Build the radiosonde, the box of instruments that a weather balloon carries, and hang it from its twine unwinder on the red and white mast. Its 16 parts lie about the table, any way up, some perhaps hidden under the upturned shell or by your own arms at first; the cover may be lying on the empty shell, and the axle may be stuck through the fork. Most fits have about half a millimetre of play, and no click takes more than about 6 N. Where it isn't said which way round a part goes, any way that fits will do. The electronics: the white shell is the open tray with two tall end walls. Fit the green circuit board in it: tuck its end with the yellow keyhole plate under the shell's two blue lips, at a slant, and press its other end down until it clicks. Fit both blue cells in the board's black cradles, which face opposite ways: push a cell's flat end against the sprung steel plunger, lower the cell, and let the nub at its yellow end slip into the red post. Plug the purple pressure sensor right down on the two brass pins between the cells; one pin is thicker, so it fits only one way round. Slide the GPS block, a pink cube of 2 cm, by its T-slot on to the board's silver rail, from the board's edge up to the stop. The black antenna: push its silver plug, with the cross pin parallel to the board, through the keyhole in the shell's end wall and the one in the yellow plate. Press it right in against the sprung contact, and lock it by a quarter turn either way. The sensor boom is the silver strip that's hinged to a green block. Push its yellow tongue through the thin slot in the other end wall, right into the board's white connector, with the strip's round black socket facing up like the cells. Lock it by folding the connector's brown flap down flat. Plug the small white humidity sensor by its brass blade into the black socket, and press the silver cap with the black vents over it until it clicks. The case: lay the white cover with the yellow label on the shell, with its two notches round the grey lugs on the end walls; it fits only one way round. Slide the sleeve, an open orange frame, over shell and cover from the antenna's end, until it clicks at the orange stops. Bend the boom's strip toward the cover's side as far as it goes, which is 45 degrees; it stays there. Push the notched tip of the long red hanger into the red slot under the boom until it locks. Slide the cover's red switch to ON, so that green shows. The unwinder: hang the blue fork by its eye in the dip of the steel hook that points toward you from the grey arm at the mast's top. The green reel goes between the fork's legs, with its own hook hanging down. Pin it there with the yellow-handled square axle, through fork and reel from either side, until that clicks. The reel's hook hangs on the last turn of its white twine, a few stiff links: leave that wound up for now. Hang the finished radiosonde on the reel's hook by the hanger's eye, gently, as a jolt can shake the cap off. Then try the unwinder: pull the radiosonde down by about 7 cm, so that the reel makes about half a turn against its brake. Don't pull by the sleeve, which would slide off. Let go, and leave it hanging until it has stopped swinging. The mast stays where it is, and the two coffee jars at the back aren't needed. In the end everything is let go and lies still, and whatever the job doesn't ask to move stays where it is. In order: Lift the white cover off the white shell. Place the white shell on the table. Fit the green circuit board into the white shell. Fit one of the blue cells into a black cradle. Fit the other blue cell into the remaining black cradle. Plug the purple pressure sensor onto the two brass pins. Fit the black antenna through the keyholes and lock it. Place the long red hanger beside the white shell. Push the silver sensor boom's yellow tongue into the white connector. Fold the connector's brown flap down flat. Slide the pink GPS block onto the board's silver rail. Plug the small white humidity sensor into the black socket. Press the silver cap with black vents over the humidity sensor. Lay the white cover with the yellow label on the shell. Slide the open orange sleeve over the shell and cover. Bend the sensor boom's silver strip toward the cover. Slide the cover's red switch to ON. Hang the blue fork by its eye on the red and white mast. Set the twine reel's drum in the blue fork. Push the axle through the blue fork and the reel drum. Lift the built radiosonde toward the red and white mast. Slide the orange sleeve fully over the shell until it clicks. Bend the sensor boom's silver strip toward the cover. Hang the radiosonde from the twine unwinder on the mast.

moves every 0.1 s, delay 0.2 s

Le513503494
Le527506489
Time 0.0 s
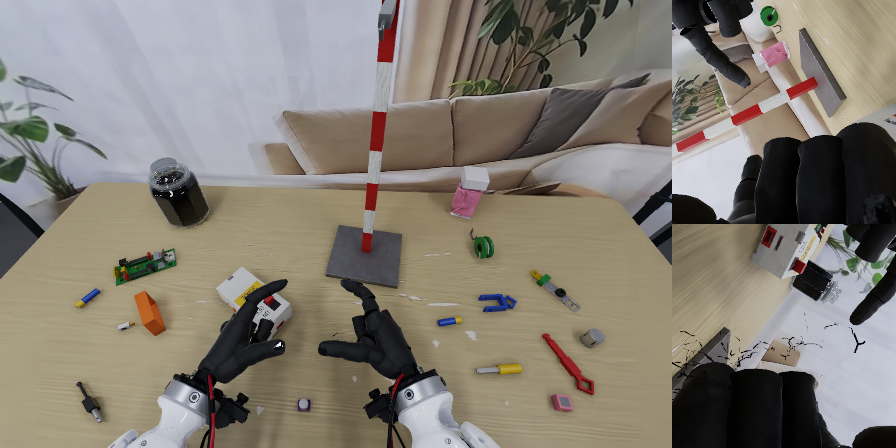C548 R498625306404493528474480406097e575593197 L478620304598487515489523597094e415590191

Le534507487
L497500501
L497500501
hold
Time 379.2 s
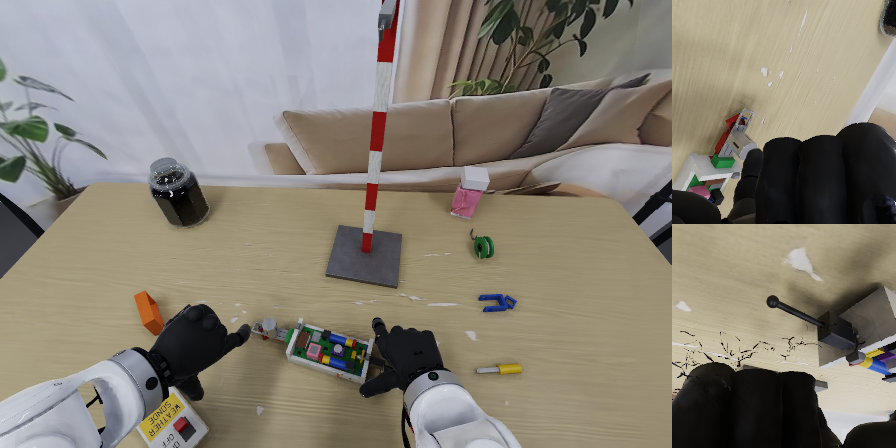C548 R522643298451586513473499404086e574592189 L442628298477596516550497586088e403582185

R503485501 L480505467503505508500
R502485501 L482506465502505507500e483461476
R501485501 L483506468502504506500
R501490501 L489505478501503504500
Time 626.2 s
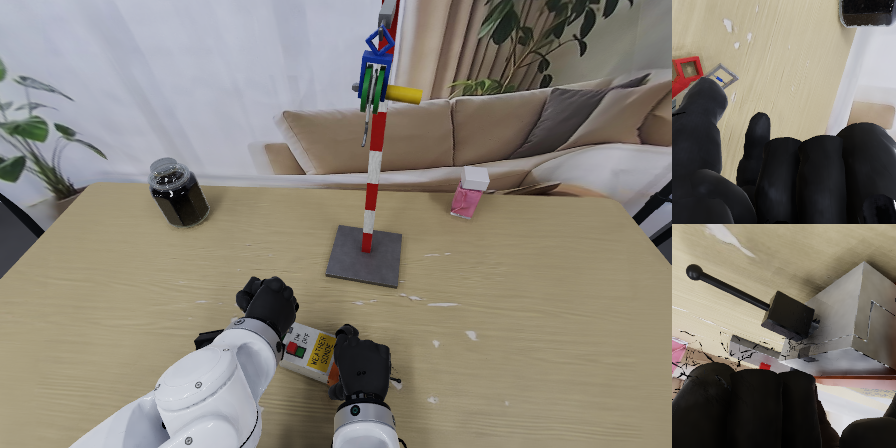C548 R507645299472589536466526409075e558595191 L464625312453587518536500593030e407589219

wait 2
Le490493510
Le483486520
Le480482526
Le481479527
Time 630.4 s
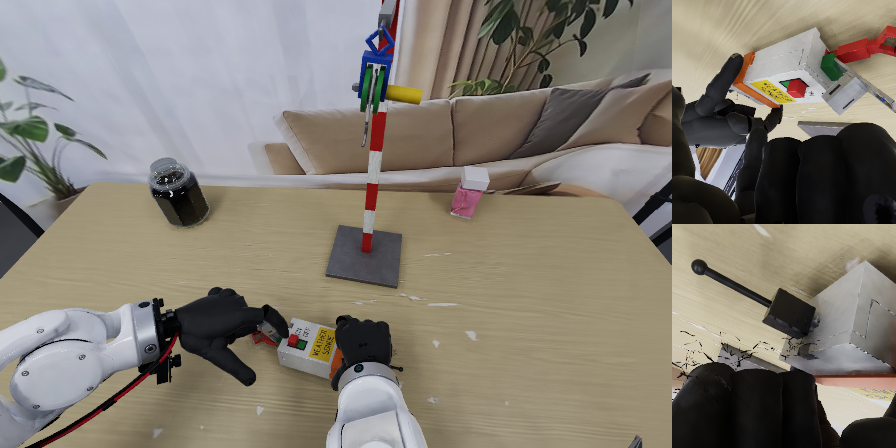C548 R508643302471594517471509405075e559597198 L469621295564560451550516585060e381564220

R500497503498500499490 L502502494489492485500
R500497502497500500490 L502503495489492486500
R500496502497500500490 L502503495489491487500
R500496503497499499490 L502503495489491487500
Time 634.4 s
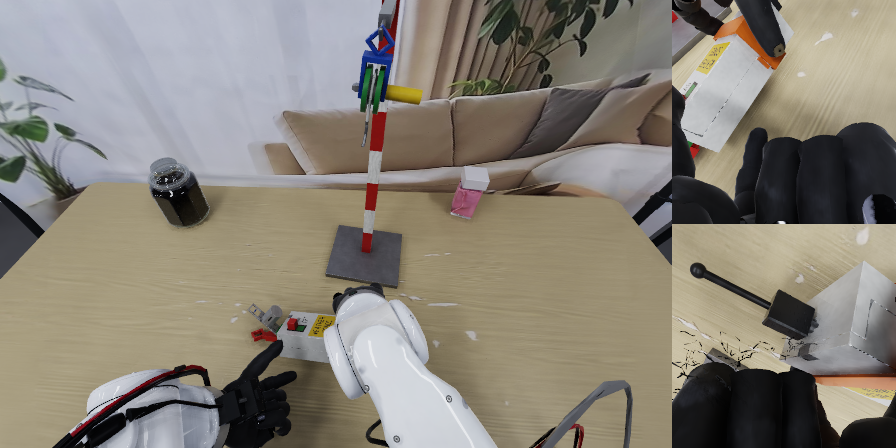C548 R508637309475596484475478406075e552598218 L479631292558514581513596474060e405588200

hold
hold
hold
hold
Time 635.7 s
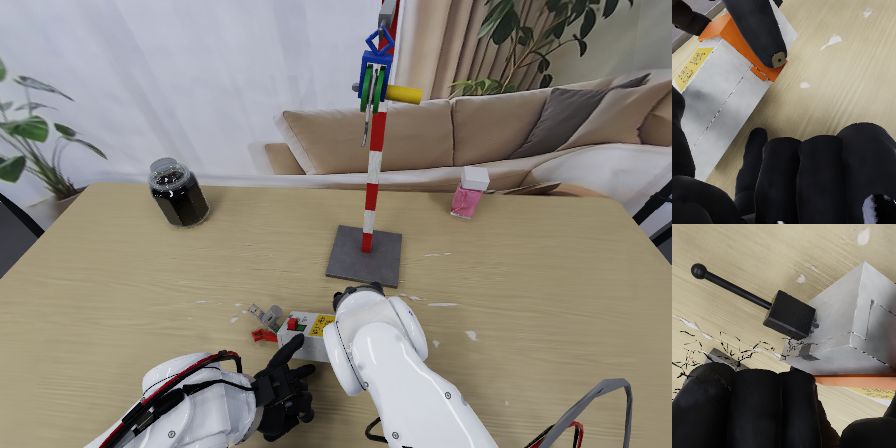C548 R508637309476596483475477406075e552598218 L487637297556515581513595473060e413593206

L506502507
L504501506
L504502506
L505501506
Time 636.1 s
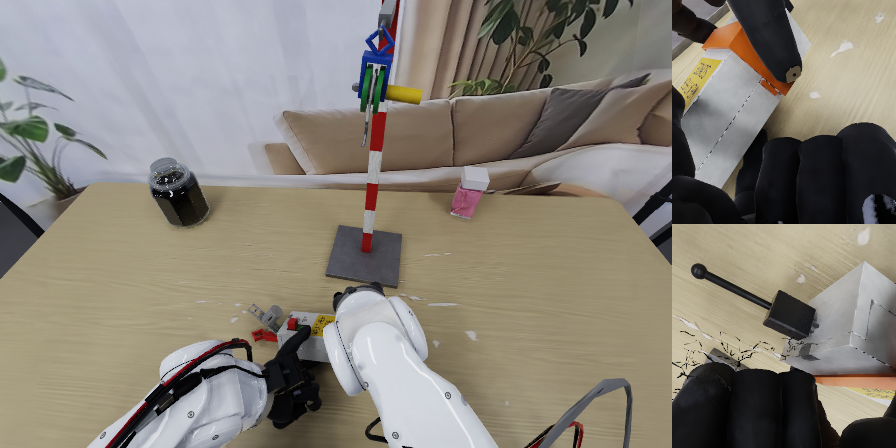C548 R508637309476596483475477406075e552598218 L489638300556515581513595473060e416594209

L504501504e499499508
L500501504501501501488e496498507
L496502505501501501488
L496502504500500501495
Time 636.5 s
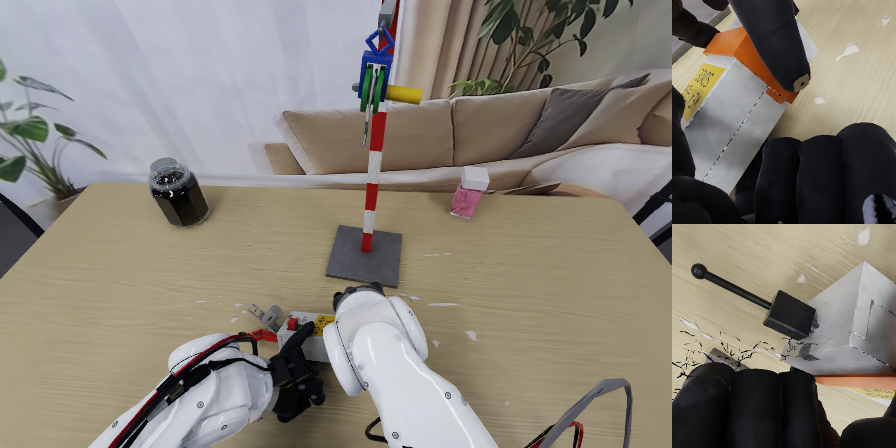C548 R508637309476596483475477406075e552598218 L491638302556515581513595473059e417594211

L498500503500500500460
L499499502500500500460
L500499501500500500460
L500498501500500500460
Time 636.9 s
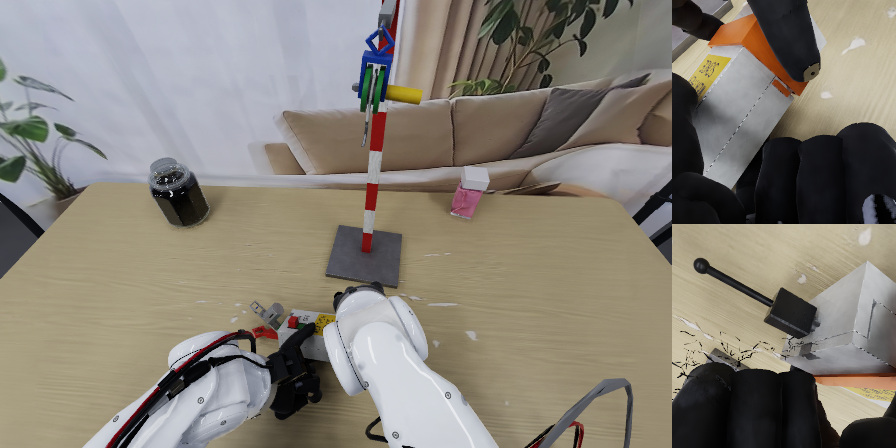C548 R508637309476596483475477406075e552598218 L490639303556516581512596473045e416594212

L500498501500500500460
hold
hold
hold
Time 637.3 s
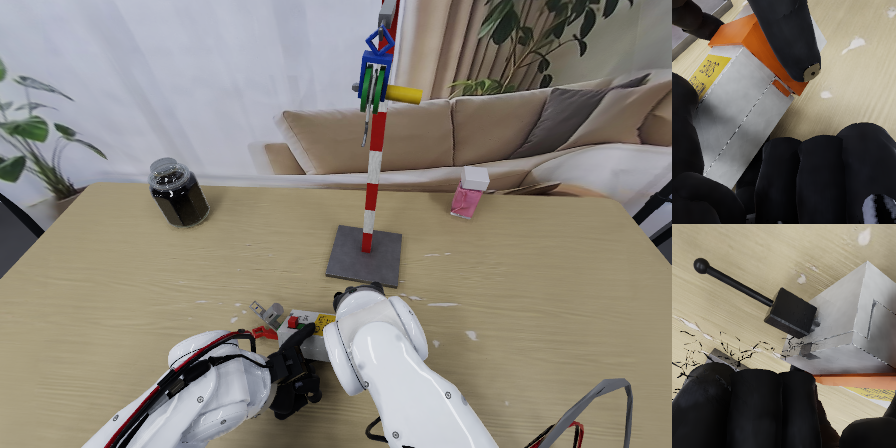C548 R508637309476596483475477406075e552598218 L489639303556516581512595473045e416594212

hold
R500501500499499500523
R501501500499499500523
R504501499500500500519
R507501499
R507489501
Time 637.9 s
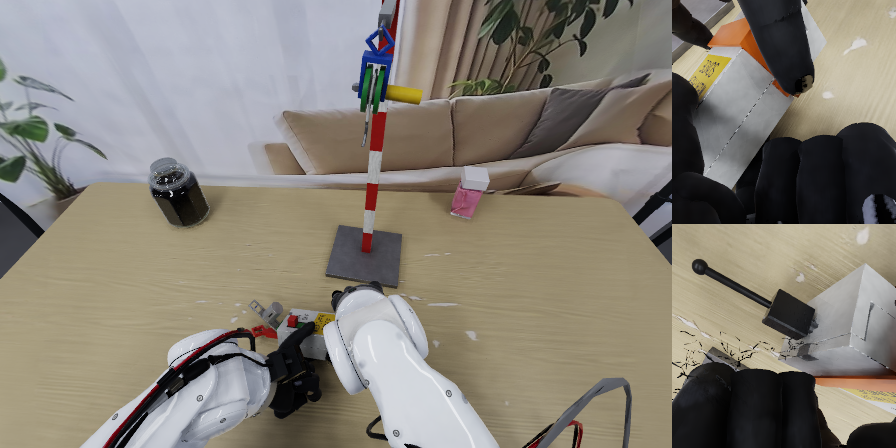C548 R508637309476595483476477406090e552598219 L489639304556516581512596473045e416594213

R507477503
R507470507
R507469508
R504481505
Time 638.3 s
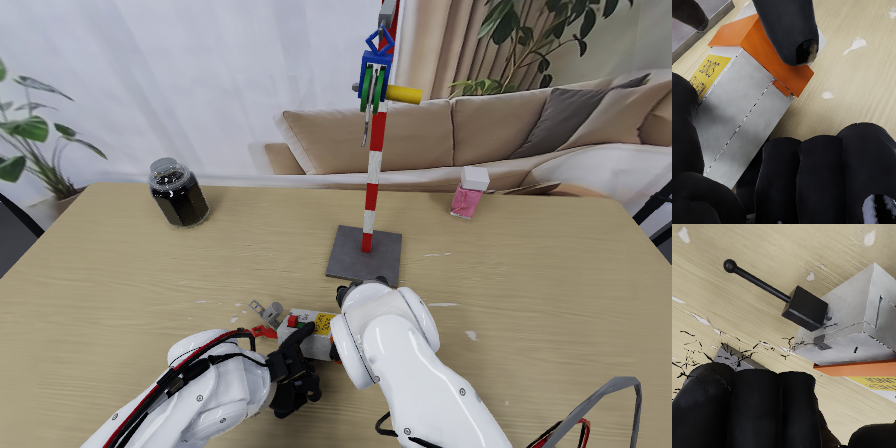C548 R511632309476595482476477406091e553597219 L489639304556516581512596473045e416594213

R502493502
hold
hold
hold
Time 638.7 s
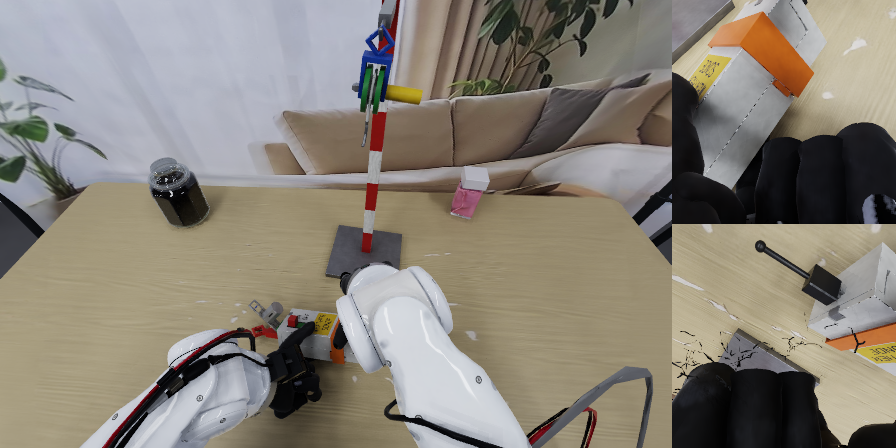C548 R512625311476596483476477406091e553597222 L489639304556516581512596473045e416594213

hold
R499495502503499506477
R497489505506499513477
R500485506508499516491
R501485506508499516500
R503483505508500516500
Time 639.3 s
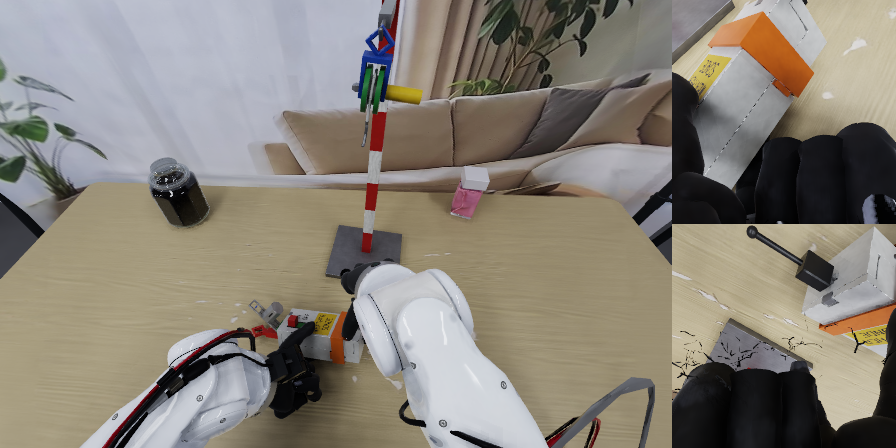C548 R510622312464593488480480404069e555597219 L489639304556516581512596473045e416594213

R504481505508501516500
R508479505508502516500
R510478505508503516500
R513477505507504516500 L501497501505504501490
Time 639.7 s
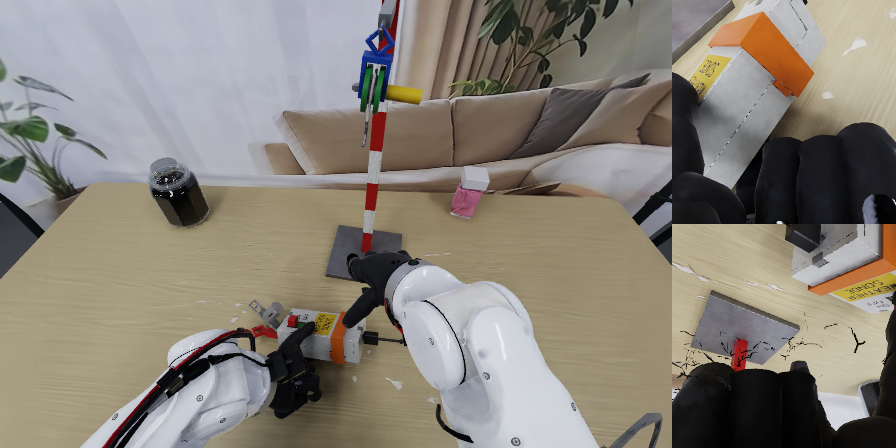C548 R510615314443582498485487402069e557598212 L489639304556516581512596473045e416594213

R514477505507505516500 L502493501509507502490
R516476506506506516500 L500492501510508504490
R516475505506506516500 L500492501510509504490
R519474505506507516500 L500491502511509504490
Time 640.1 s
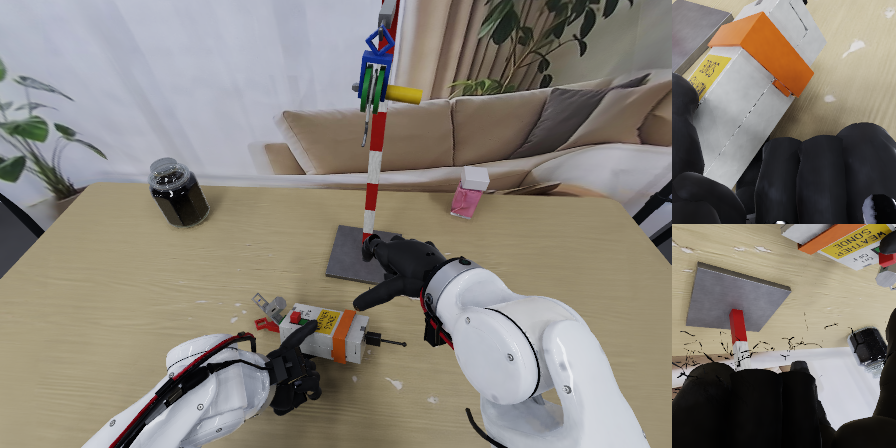C548 R515605316425566509482493402069e558598205 L490637304561510578509598480045e414593213

R520474505505507517500 L499491503511508504490
R521474505504507517500 L500491502511508504490
R522474506504507516500 L500491503511508504490
R523474505504506516500 L500491503511509504490
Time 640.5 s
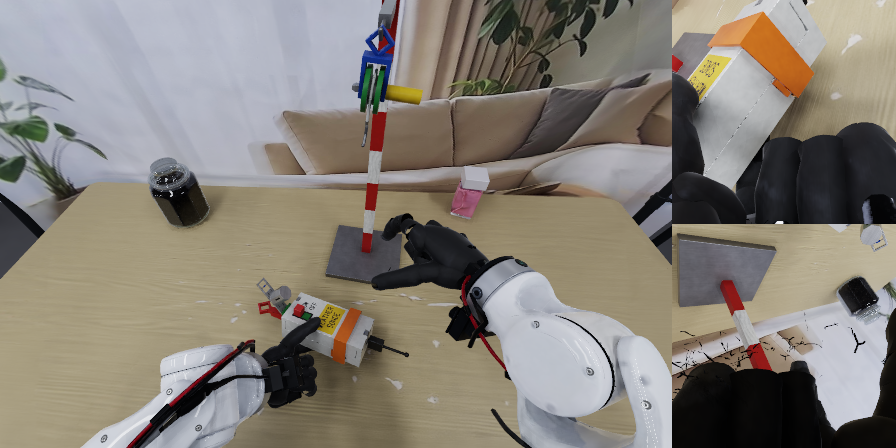C548 R521594318413545520476495403069e555597200 L491633305570502571503600495045e409591213

R523473505504506517500 L500491503511509504490
R523474505504506517500 L499491504511508504490
R521474504503505517500 L499491504511508504490
R520474504502504518500 L499490504511508504490
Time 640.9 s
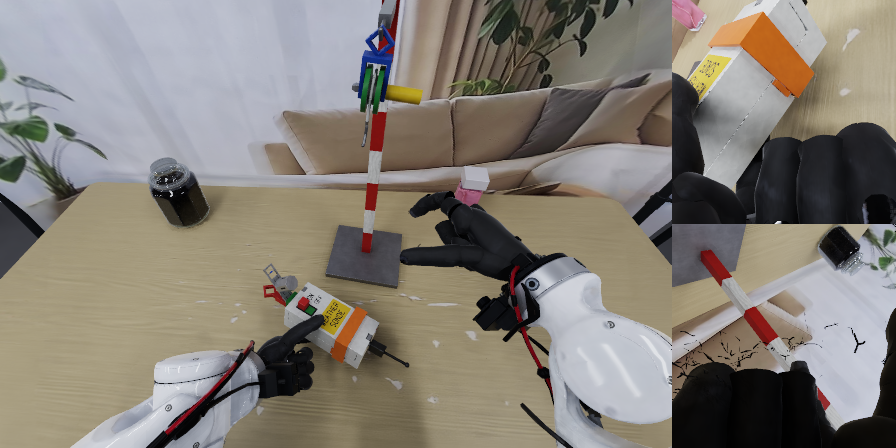C548 R529583320406521528470493405069e551597200 L492630305579495561498599510045e404588215

R519474504502504518500 L500490505511508504490
R512486503501502510500 L500490505512508504490
R505497502 L500491505512508503490
L499491505511508503490
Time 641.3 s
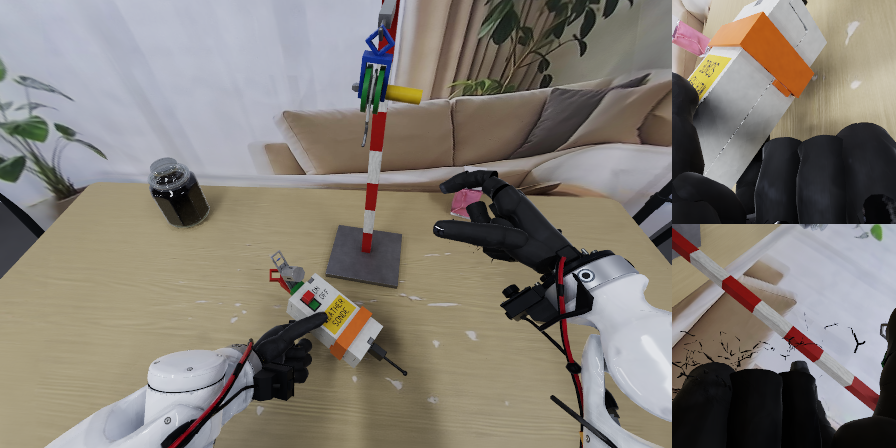C548 R536573321406498533467489406069e548598201 L492626306586491550495597526045e400585218

L499492506511507504490
L498491507511507504490
L499491506511508504490
L498491506512508504490
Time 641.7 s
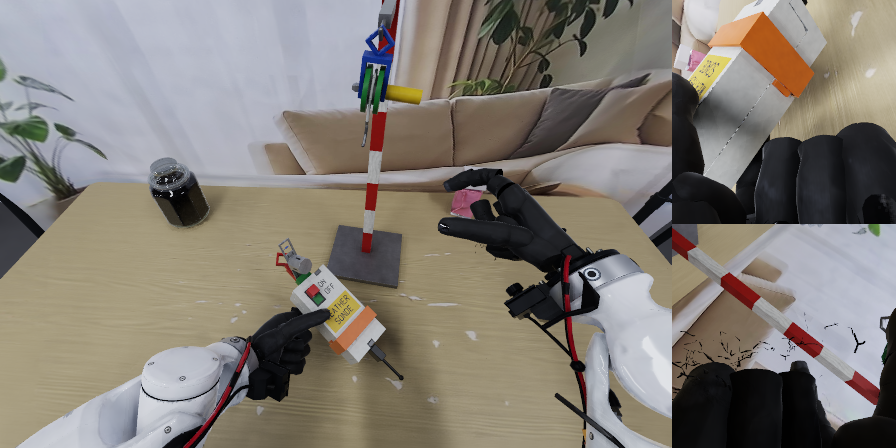C548 R537572321406497533467489406069e547598202 L493622307592488537495591541045e396582221

L499491506512507504490
L499492506511507504490
L499491507511508503490
L499491507512508503490
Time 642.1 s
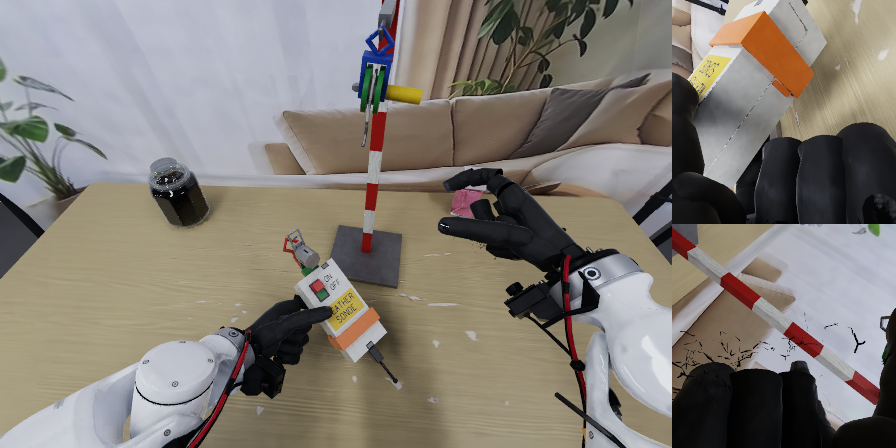C548 R537572321406497533467489406069e547598202 L494619308596488524497584555045e393579224

L499491507512507504490
L499491507511508504490
L499491507511508504490
L499491508512507504490
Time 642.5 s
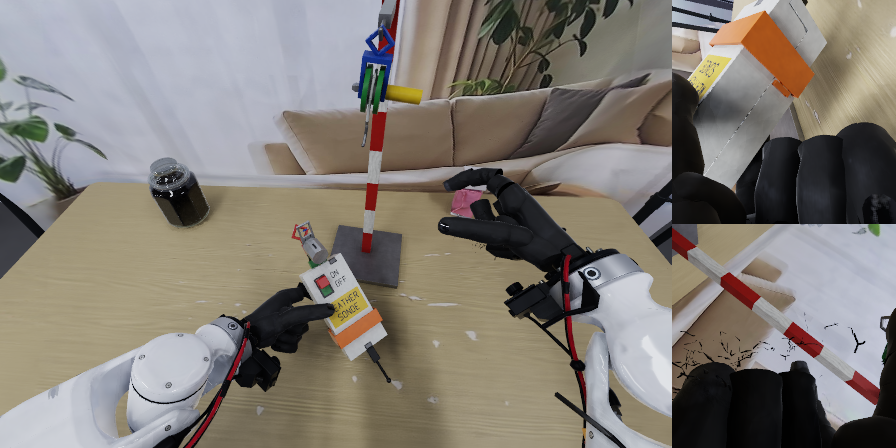C548 R537572321406497533467489406069e547598202 L495616309599490510501574567045e392576227

L500491507512508503490
L500490507512508503490
L499490508511507503490
L499490507511507503490
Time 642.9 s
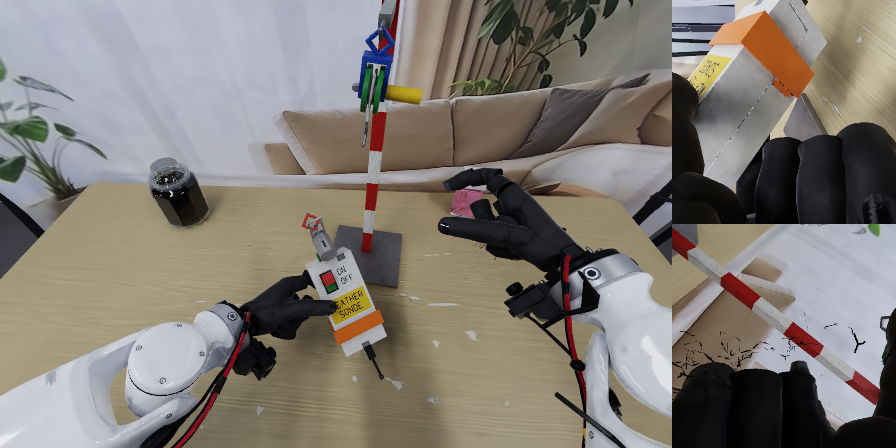C548 R537572321406497533467489406069e547598202 L496612311600494497506563577045e391574230

L499491507512508504490
L500491508512508504490
L500490508512508503490
L500490508512508503490
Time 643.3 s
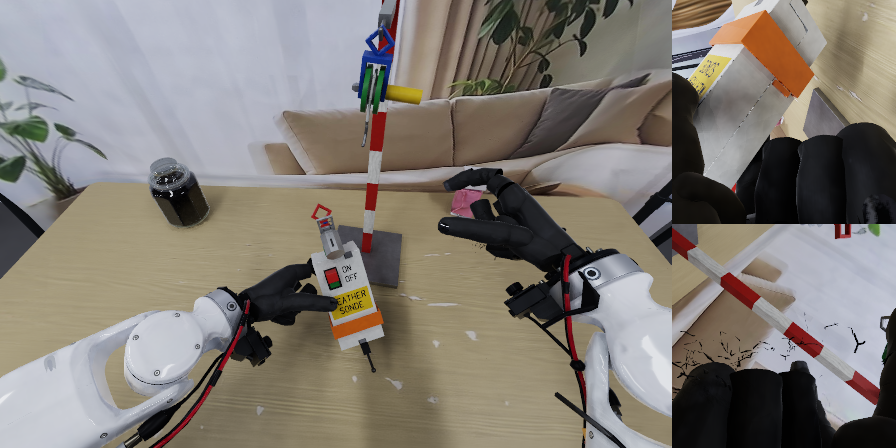C548 R537572321406497533467489406069e547598202 L496609312599500484514551585045e390572233

L500490507511507503490
L500493506507504502490
L500493505506504501490
L501493505508505502490e503501503
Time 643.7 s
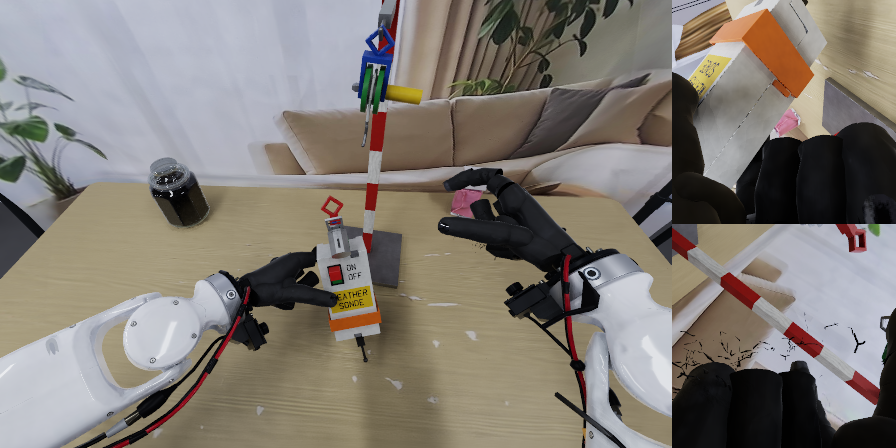C548 R537572321406497533467489406069e547598202 L497606314596508474521539589045e390570236

L501493506508504502490e503501503
L500492506508504501490
L500492506509506502490
L501492506507505502490
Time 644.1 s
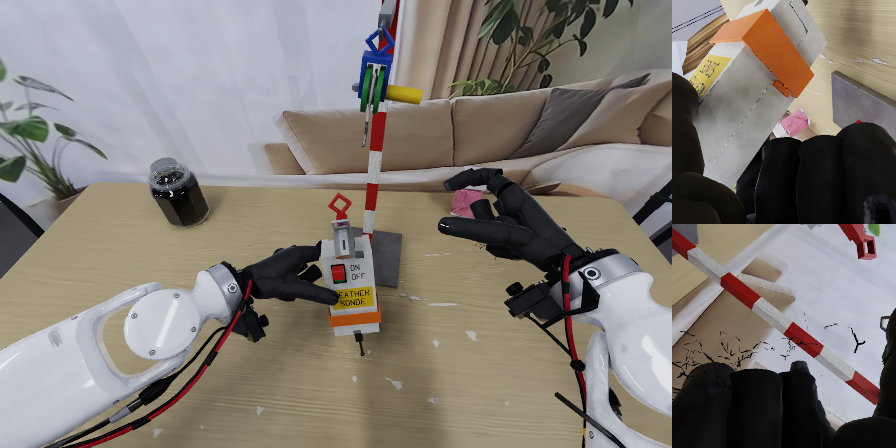C548 R537572321406497533467489406069e547598202 L498604315594513468527532591045e391570238

L500494505504502500490
L499497503
L499499503
L499499503
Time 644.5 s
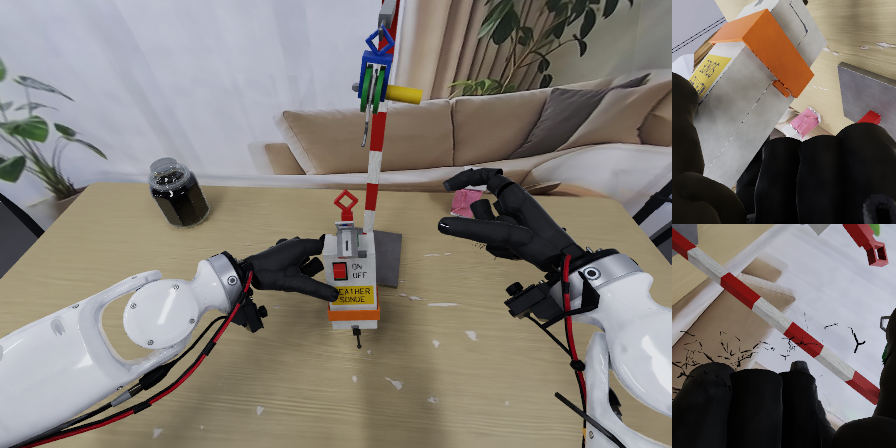C548 R537572321406497533467489406069e547598202 L498602315591518464531526591045e391569240

L499498502
L499498502
L499499501
hold
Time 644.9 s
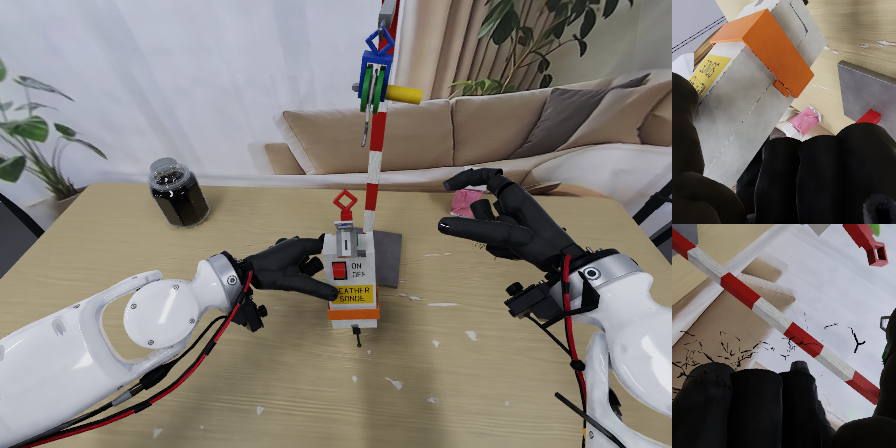C548 R537572321406497533467489406069e548598202 L498602316592517464531525592045e391569240

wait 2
R500498500e505500498
R500493501503500500500e519500496
R500488502505500500500e538498493
R498490500504499500500e555494491
R496494499502498499500e565488491
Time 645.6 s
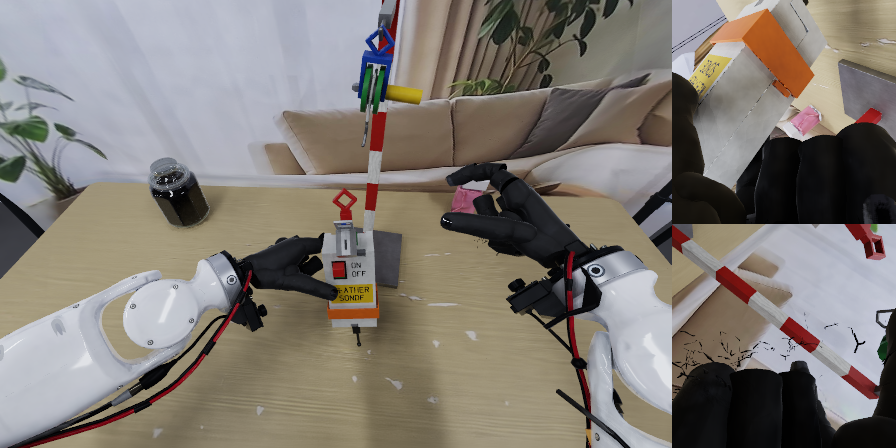C548 R538570322406495534467491406069e554597201 L498602316592517464531525592045e391569240

R494502498e567481493
R495509497497499499500e564475495
R497516496495499499500e555473497
R499517497495500498500e542476499
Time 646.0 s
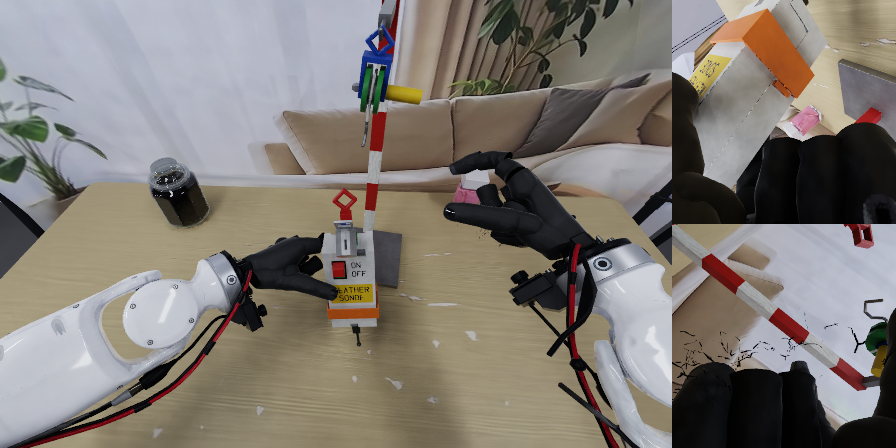C548 R537567322406493533468494406069e577592198 L498602316592517464531525592045e391569240

R500514498496501498500e526483500
R499508498e510493499
R499504498
R499502499
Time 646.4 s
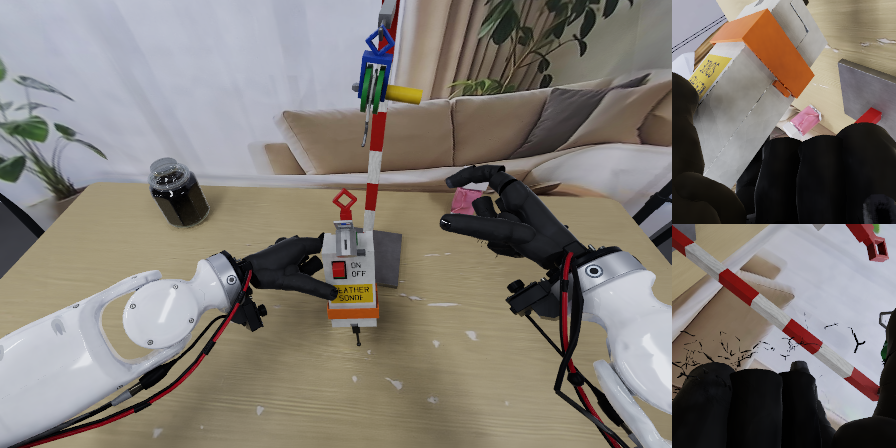C548 R537572322406496534467489406069e593584198 L498602316592517464531525592045e391569240

hold
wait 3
R497494500497497507500 L501496501501501501490
R494489502494495514500 L501493501503502501490
R495485504493495516500 L501490502503503501490
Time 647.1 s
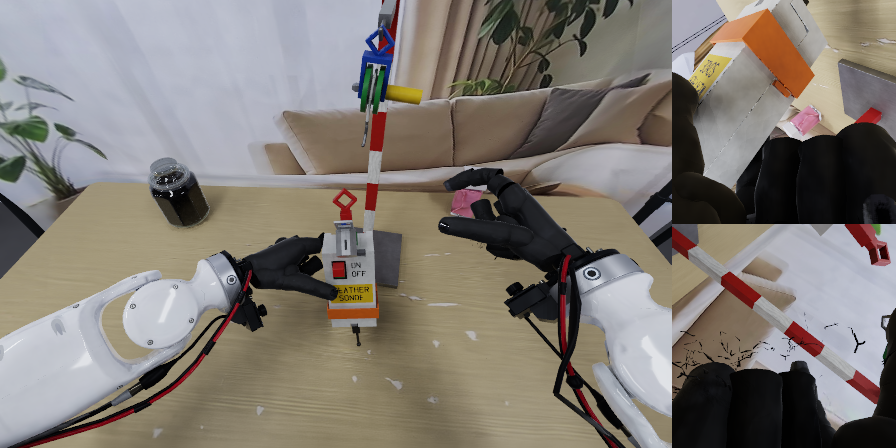C548 R537572321406495533468487406069e593584198 L498602316592518464531525592044e391569240

R496485504493495516500 L502490501503503501490
R496484504493495516500 L502489502504503501490
R496485505493495517500 L502490501504503501490
R495485504493495517500 L501490501503503501490
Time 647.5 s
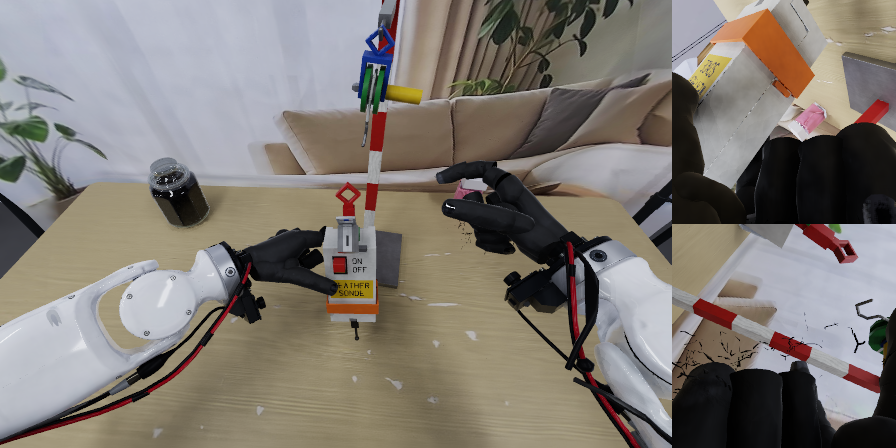C548 R534567322407476527481471406069e590587201 L498599317590521462534521592044e391568241

R495485504493495516500 L501490501503503502490
R495485504493495516500 L502489501503502502490
R495485504493495517500 L502489501503502501490
R495485504493495517500 L502490501503503501490
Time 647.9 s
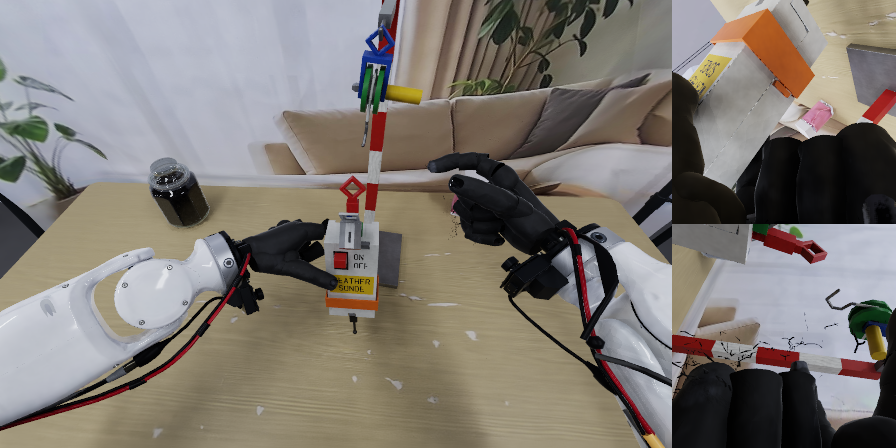C548 R531562323413456523497458409069e585590205 L499595317588524459537518591044e391567243

R495485504493495516500 L501490502504503501490
R495485504493495516500 L501490502504503501490
R494485503493495517500 L501491502503503501490
R494485503493495517500 L501491502503502501490
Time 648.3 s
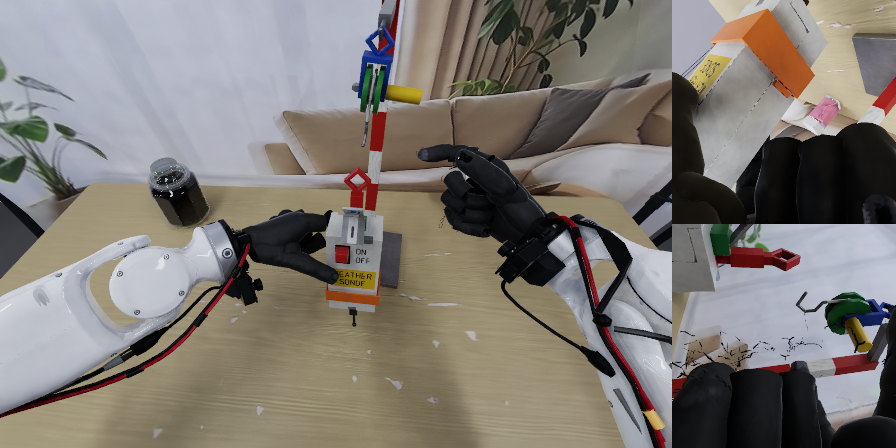C548 R529556324424439523515450415069e579593209 L499591318586528457540514590044e391565244

R494485503493495517500 L501490502503502501490
R495484504493495517500 L502490501503503501490
R495485504493495517500 L502490501504503501490
R498491503496497509500 L502493501
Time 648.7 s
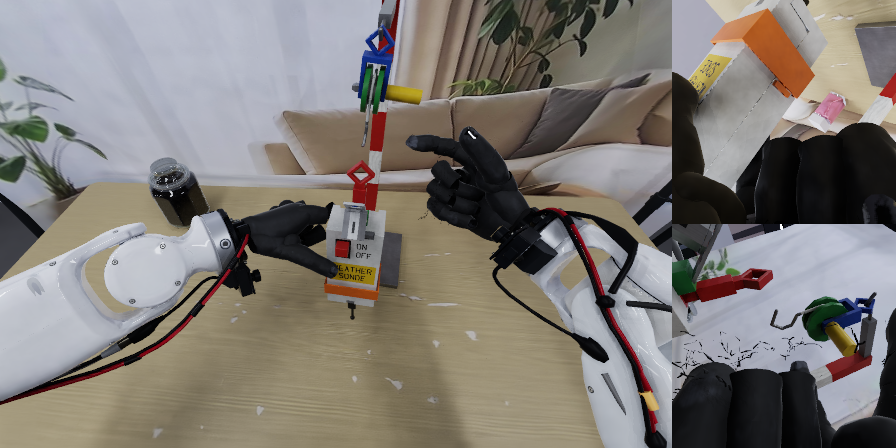C548 R526550325439425525534447423069e572595212 L499588318584531455543511589044e391564245

R500497502 L502497500
R502498501
R501499501
hold
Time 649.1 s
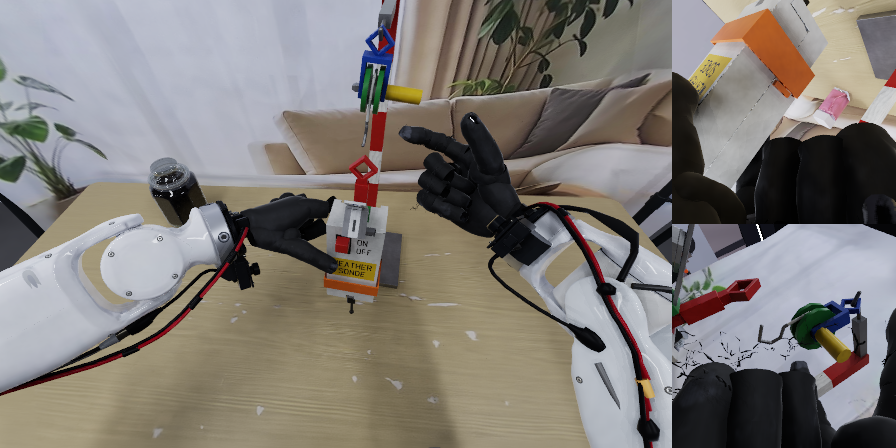C548 R525548325447419527543447427069e567596214 L499586319583533455545509589044e391563246

hold
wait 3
L499500505
L499500510
L499500513500501499490
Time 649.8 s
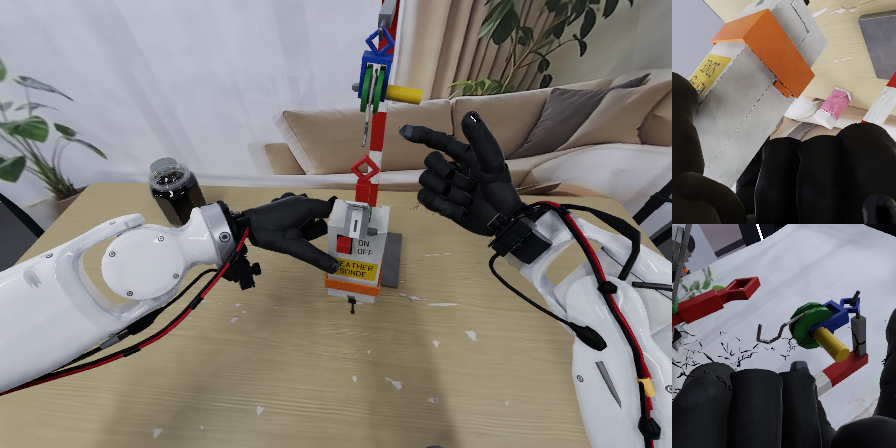C548 R525547326447420527543447427069e567596215 L500586319583533455545509589044e391564247

L499500511
L498500509
L498500508
L499499508500501499490
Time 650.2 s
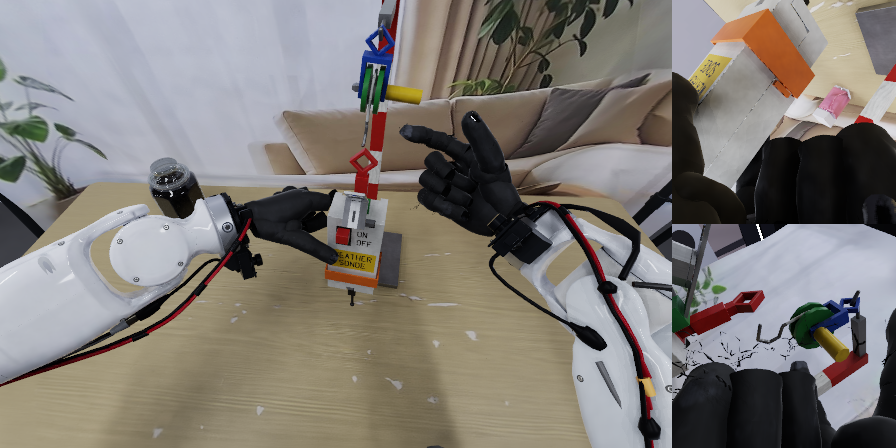C548 R525547326447420527543447427069e567596215 L500586323583532454546509588044e393564249

L499499509
L499500507
L499500504
hold
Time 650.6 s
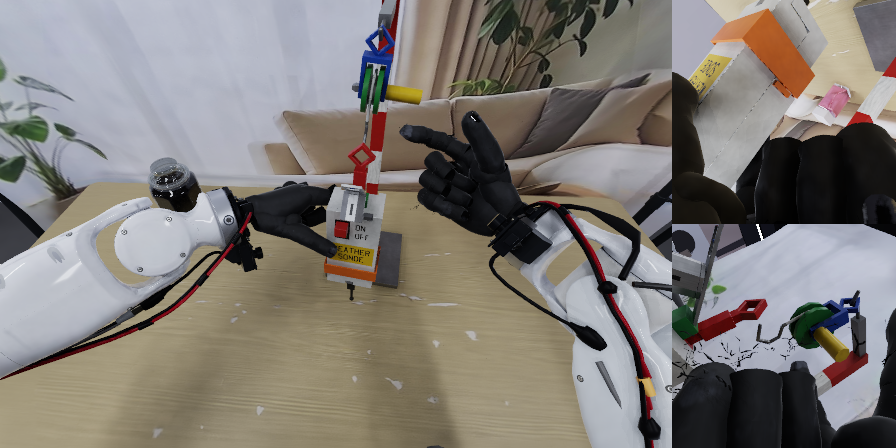C548 R525547326447420527543447427069e567596215 L499586326582532453547508588044e395564250

hold
hold
L500499504
L501499508
L502499511501500499490
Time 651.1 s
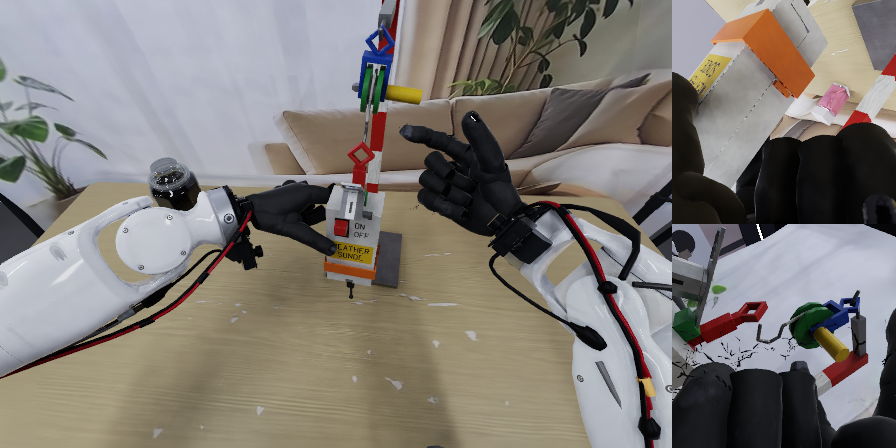C548 R525547326447420527543447427069e567596215 L499586326582532453547508588044e395564251

L502499511
L501501510
L501502509
L501504508
